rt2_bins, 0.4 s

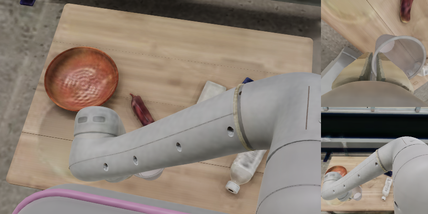R 369 155 150, 11 -10 -99, 71 -68 15, 6. Camera 131 43 1068, 40 7 -91, 17 -98 0

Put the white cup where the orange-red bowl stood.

0 148 203 127 127 127 154 255
